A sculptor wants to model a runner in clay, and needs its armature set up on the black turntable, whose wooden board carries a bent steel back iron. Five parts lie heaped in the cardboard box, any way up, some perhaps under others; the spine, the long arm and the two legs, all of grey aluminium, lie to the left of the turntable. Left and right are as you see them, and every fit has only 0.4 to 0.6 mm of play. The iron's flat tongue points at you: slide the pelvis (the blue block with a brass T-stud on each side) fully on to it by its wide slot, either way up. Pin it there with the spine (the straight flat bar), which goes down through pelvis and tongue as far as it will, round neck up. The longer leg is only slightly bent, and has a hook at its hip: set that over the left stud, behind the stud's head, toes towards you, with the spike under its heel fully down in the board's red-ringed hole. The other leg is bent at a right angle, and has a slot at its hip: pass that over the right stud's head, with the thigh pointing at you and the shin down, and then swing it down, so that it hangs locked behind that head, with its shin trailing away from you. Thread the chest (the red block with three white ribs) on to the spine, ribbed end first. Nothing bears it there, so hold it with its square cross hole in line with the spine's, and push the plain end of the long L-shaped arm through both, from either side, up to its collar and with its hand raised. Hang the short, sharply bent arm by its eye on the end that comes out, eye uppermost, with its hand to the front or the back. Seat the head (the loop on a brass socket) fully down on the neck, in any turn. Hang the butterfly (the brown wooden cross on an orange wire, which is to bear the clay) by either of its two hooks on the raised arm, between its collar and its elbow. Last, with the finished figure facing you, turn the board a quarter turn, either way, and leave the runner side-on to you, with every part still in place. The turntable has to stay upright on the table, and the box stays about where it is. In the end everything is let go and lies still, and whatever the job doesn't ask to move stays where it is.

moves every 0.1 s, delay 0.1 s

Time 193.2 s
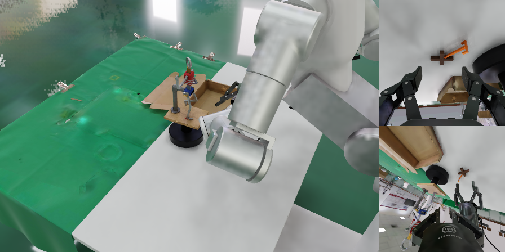C543 R530706497414537465548536420031e659638508 L536745489510581558596508472068e526638378

L500511506
L501511508
L502510508
L501509505
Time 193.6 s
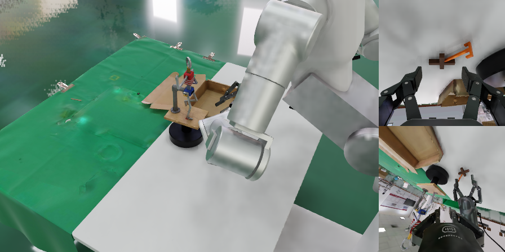C543 R530706497414537465548536420031e659638508 L537749492511581558595508471068e527642382

L501507505
L501506505
L501506505
L501506504
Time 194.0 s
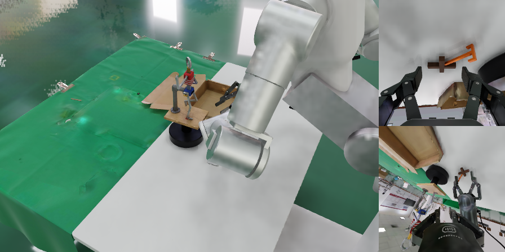C543 R530706497414537465548536420031e659638508 L537752494511581558595508471068e527644384

L501504503
L501503502
L501502502500500500468
L501501501500500500468
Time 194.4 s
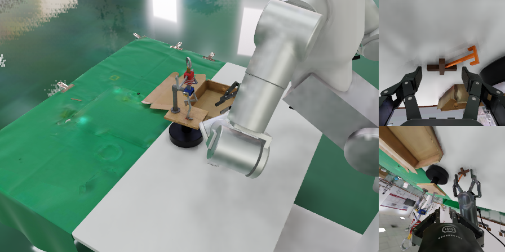C543 R530706497414537465548536420031e659638508 L537754495511581558595508471064e527645386

L500501501500500500477
L500500500500500500489
L500500500500500500489
L500500500500500500489
L500500500
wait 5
R500497499504497502500 L500486500
R500494498507494505500 L500472499
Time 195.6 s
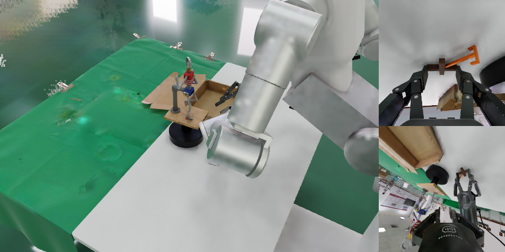C543 R530706497414537465548537421031e659638508 L538753495511581558595508471048e527644385

R501493498509492506500 L496463498500502503490
R500494499509492506500 L493462495499504506490
R500495499508493505500 L494469496499504505490
R501494499509491506500 L488475492499505509490
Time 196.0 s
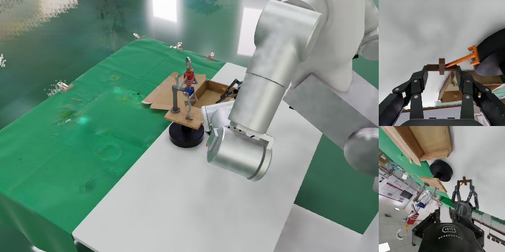C543 R530703496415534460552550431031e658639510 L536741493509582556594512468048e527641380

R502492498512489507500 L480478485497506515490
R501491499513488508500 L478482482496506516490
R500489497513488509500 L479486483496505516490
R500489498513488509500 L475490482496504517490
